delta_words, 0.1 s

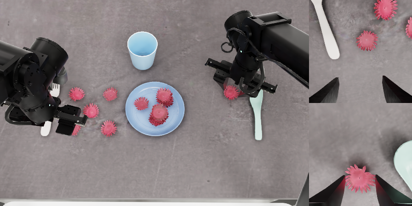R 217 705 360, 1 100 -1, 89 -1 -46, 37. L -204 636 235, 0 100 -1, 97 0 -26, 54. Camera 730, 2 91 42, 100 -2 0

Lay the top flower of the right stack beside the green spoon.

R down 7 away 1 tipaway 0 close 4 L right 0 tipaway 0 open 1
